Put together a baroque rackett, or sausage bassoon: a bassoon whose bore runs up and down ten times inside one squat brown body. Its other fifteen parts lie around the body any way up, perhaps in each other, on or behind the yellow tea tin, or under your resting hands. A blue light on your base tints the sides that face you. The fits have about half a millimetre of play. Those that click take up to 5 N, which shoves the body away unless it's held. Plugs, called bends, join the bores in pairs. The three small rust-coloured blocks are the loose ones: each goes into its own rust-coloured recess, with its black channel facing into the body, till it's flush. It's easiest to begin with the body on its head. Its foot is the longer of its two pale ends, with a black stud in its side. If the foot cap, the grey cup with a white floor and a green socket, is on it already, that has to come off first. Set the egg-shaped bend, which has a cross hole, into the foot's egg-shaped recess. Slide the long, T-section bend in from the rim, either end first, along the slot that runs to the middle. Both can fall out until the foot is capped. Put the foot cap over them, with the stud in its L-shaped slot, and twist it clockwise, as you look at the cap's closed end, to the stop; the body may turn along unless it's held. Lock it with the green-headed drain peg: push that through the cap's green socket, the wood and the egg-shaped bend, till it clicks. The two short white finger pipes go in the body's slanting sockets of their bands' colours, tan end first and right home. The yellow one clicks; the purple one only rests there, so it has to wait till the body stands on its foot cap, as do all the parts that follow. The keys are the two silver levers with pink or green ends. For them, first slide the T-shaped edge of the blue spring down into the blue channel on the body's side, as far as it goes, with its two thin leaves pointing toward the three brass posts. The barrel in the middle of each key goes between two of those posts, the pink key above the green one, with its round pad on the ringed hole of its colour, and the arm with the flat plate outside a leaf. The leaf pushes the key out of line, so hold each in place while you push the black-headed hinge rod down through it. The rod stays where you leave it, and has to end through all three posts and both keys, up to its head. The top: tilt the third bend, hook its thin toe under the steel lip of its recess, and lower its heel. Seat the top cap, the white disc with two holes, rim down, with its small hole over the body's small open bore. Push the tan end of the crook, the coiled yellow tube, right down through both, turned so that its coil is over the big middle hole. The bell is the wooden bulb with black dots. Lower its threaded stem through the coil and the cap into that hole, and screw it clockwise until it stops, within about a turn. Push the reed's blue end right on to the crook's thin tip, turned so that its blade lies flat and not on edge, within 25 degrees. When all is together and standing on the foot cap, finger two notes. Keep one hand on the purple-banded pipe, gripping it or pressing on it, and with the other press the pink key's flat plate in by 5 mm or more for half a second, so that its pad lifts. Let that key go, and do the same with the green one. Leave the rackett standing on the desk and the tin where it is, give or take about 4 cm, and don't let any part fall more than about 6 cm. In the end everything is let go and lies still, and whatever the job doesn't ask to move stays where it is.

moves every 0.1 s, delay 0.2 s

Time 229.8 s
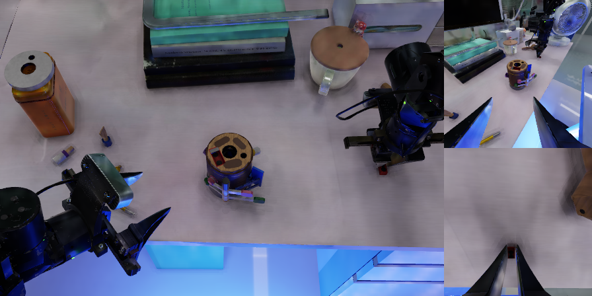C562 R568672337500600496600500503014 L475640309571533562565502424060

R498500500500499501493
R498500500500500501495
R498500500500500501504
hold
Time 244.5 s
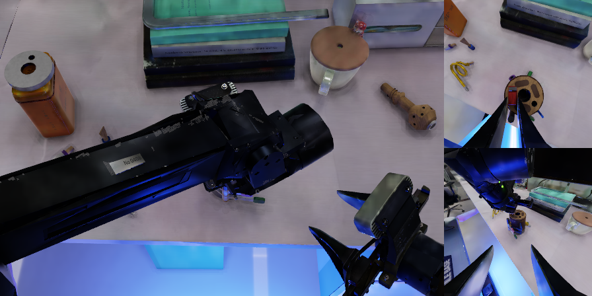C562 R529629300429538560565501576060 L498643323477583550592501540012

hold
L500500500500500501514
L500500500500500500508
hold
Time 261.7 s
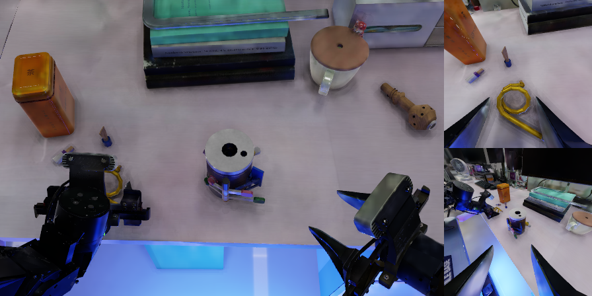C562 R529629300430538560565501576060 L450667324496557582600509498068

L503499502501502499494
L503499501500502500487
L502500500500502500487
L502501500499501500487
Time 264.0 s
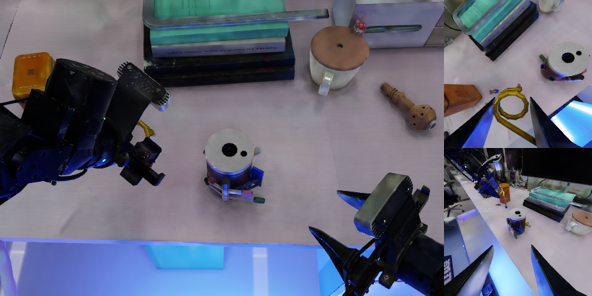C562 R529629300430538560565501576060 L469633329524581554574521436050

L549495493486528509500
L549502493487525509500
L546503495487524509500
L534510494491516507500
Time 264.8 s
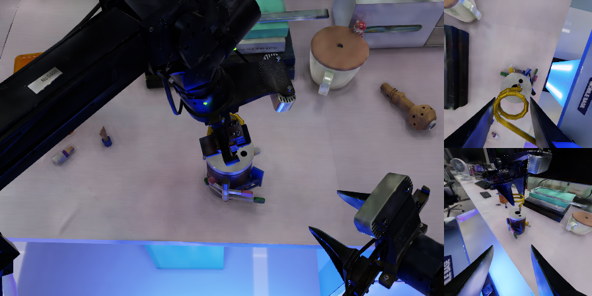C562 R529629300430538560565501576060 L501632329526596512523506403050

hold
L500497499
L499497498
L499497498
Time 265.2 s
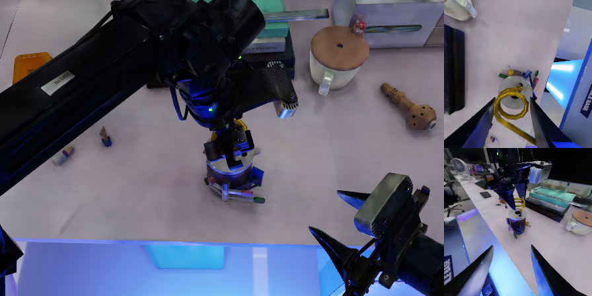C562 R529629300430538560565501576060 L501635329525596511523506403050

L500497498
L500497498
L499498498
L499498499
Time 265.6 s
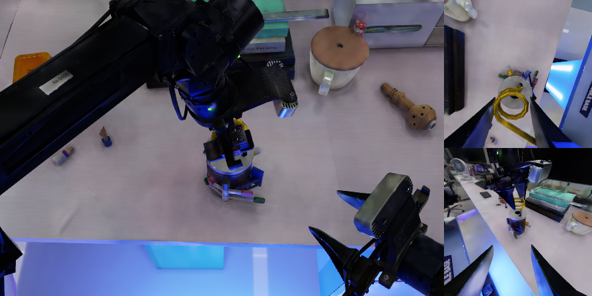C562 R529629300430538560565501576060 L501635329526596511523505403050

hold
hold
hold
hold
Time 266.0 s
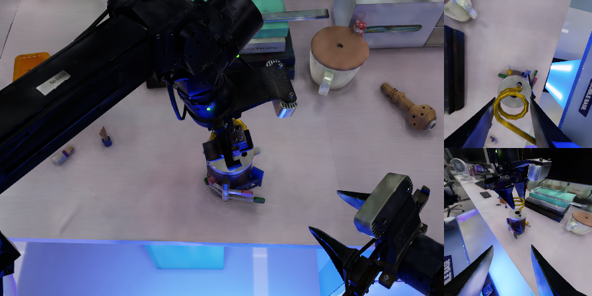C562 R529629300430538560565501576060 L501634329526596511523505403050

L500502500500500501500
L500504500
L500504500
L500504500
L500503501
L501502501
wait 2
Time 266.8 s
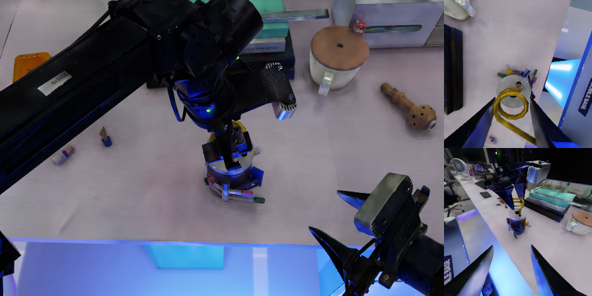C562 R529629300430538560565501576060 L501635328526596510523504403050

hold
hold
hold
hold
hold
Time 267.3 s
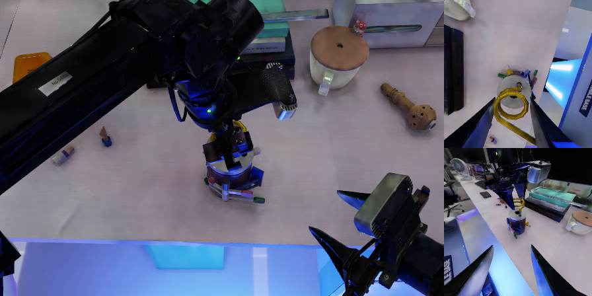C562 R529629300430538560565501576060 L501635329526596511523505403050

L500502500
L500502500
L500502500
L500502500
L500502500
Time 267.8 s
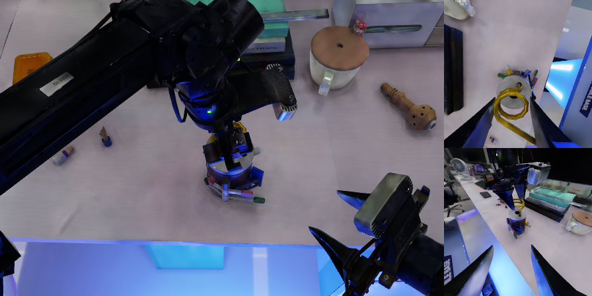C562 R529629300430538560565501576060 L501635329525596511523505403050

L500502501
L500502501
hold
hold
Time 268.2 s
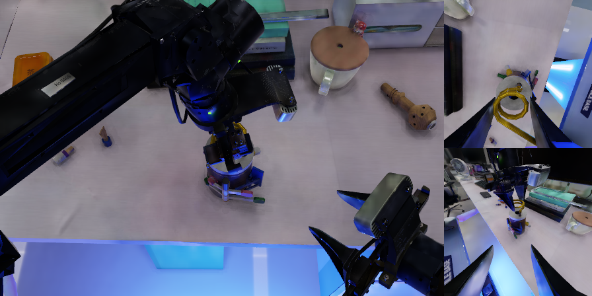C562 R529629300430538560565501576060 L501636329525596511523505403050

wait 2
L499502500
L499504500
L500505500
L500503501
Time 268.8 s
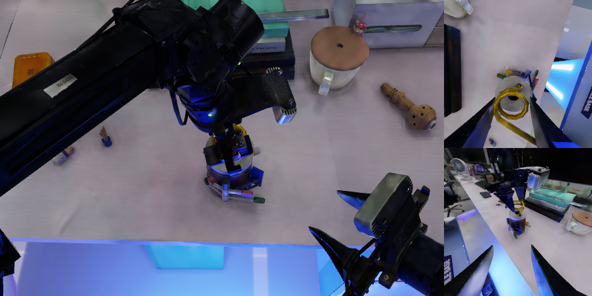C562 R529629300430538560565501576060 L501638329525596510523505403050

L500503501
L500503500
L500503500
L499503501
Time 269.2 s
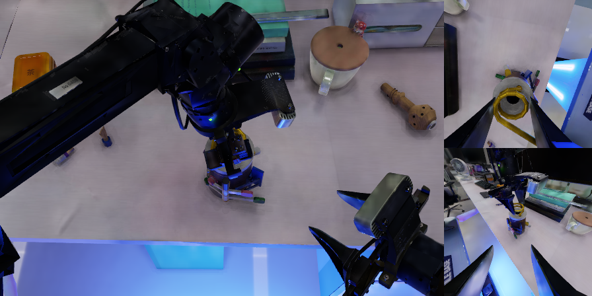C562 R529629300430538560565501576060 L501640329525596510523504403050

L499502500
hold
hold
hold
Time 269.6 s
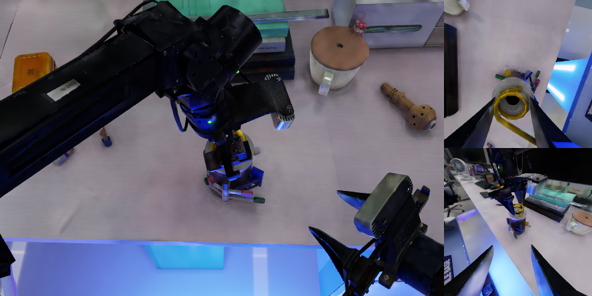C562 R529629300430538560565501576060 L501641329526596511523505403050

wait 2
L500501501500500501514
L500501501500500501512
L500501500500500501507
hold
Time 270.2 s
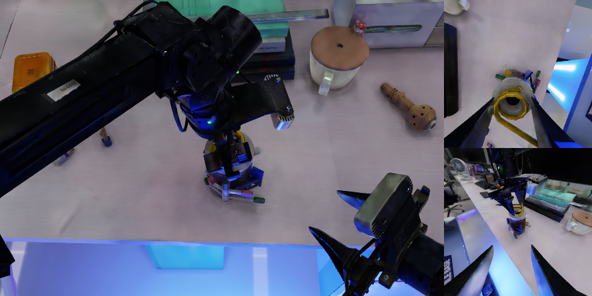C562 R529629300430538560565501576060 L501641329525596511523505403057

hold
hold
L499494499
L497490498
L496488498
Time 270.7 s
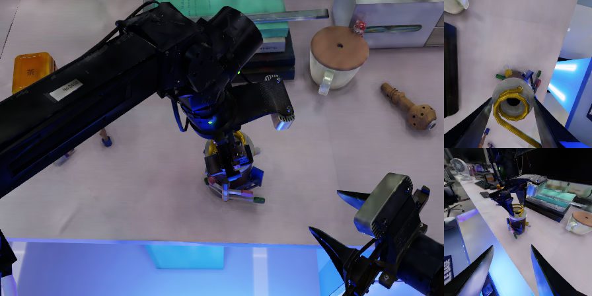C562 R529629300430538560565501576060 L501641329525596511523505403061

L495487498
L495485498
L495485498
L496490498
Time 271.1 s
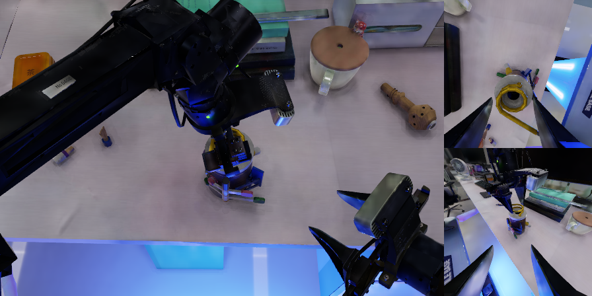C562 R529629300430538560565501576060 L500637328524596511522505403061

L498495499
L499497500
L499497500
L499498500
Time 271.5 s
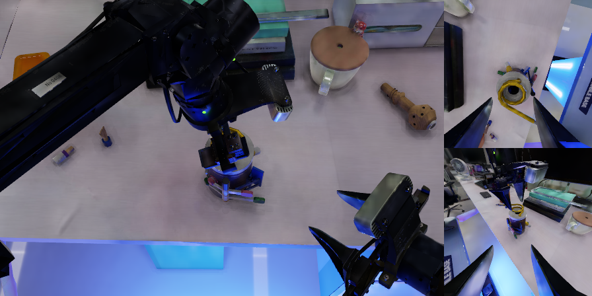C562 R529629300430538560565501576060 L499634328524596511522505403061

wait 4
R510505511485510505500 L485483495492497499500
R520510521470520510500 L471468491484494499500
R526512526462528513500 L471475491499487488500
R525512525462529514500 L480492490517482479500
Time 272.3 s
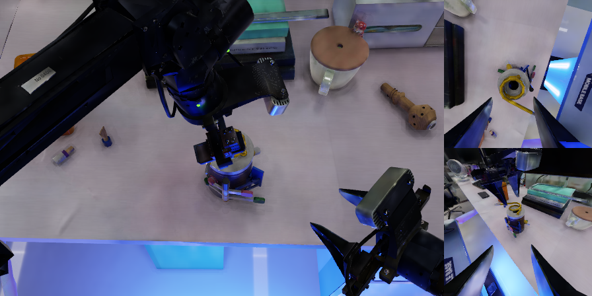C562 R532630303433542561571511570060 L496629328526596508525501403061

R525513525463532515500 L493490499531478468500
R526513525465534515500 L496485510535476463500
R527513525466536514500 L494488509532477461500
R527512525468537513500 L492489506531478460500
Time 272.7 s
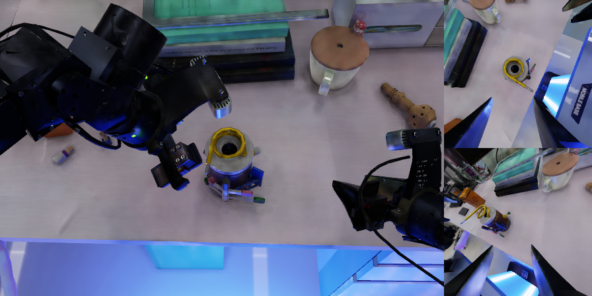C562 R543636316448562559585548524060 L486626321545583532546509412061

R527513524470539513500 L489497497523487466500
R528514524471541512500 L484506489515494473500
R528513524472542511500 L482524477506503482500
R528513523473543510500 L482539467502508489500
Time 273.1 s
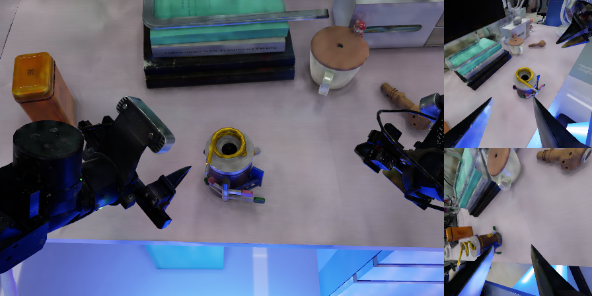C562 R555641327464577552572559463060 L480630319562545565569510428061

R528512522474544508500 L491525478501507494500
R529513522475546507500 L500505492502504496500
R530513521477547505500 L503492502503501497500
R529513520477547504500 L502496501
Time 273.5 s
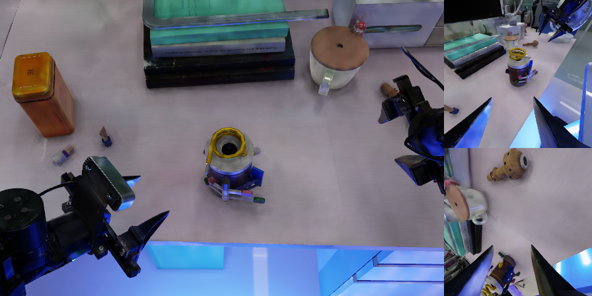C562 R565646335477588541538547420060 L474642309569537562566502425061

R529512519478548502500 L501498501
R529512518478548500500 L501499501
R529512517479549498500
R529511516480549497500
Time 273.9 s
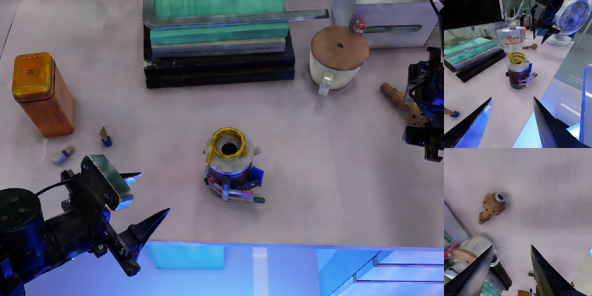C562 R577652346492597522476519405060 L474641309571534562565503424061

R529510515480549495500
R529510514479549493500
R518506502485531494500
R508502488490514497500
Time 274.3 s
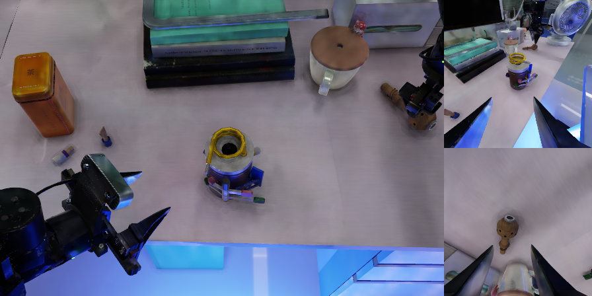C562 R588657355502600501425502434060 L475640310571533562565503424061

R502495489496503498500
R501496493
R501497494
R501496495
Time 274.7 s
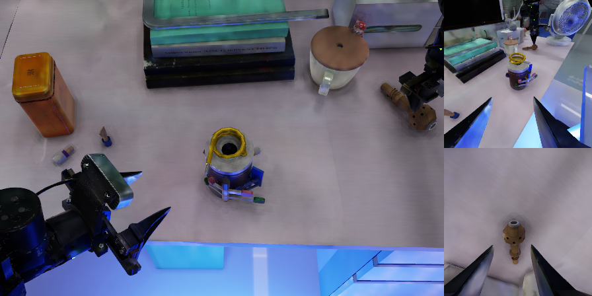C562 R590658355505599491414499449060 L475640310571533562565502424061

R501496495
R501497497
R500499498
hold
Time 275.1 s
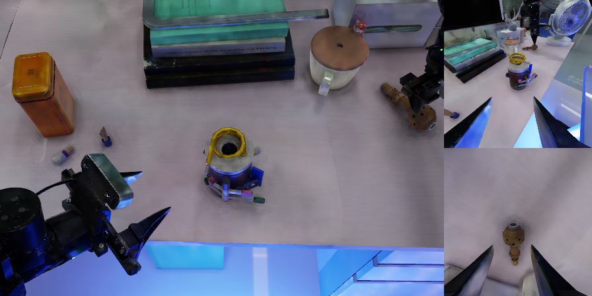C562 R591658354506599490414500449060 L475640310571533562565502424061

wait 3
R501510498
R502520497499501501500
R502523500
R502521501
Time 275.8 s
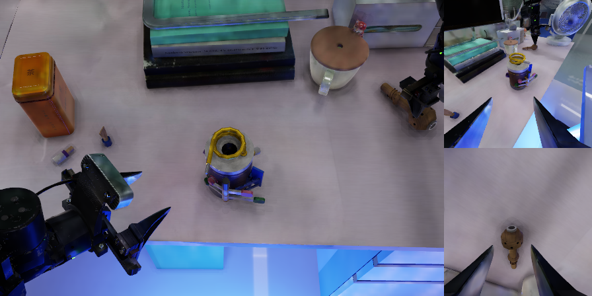C562 R591660352506599488414499449060 L475640310571533562565502424061

R501516502
R501511503
R500506503
R500504502
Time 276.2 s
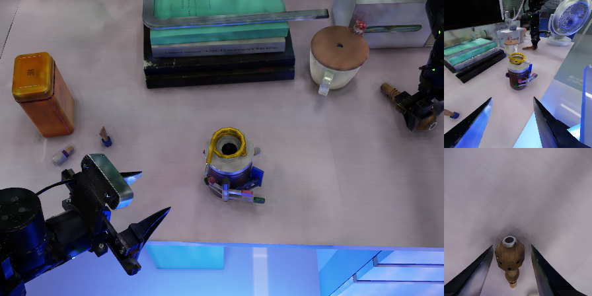C562 R591667351506599487414498449060 L475640310571533562565502424061

R500501502502500501494
R500500502502500501494
R500500503501500501487
R500500503501500501487
